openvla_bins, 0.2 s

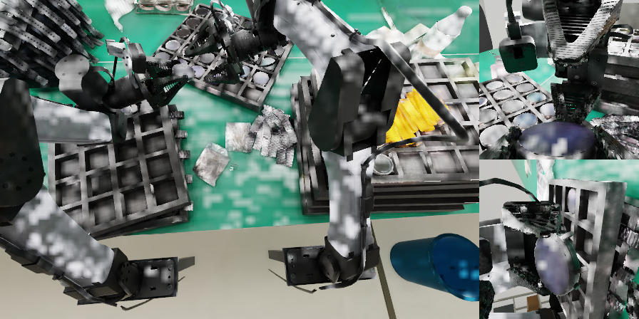R -91 -214 481, -92 32 21, 30 26 92, 88. L -138 -200 480, 89 -42 16, 45 83 -33, 48. Camera 547, 3 -39 -92

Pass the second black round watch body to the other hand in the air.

128 128 128 128 128 128 243 137 126 128 128 128 129 125
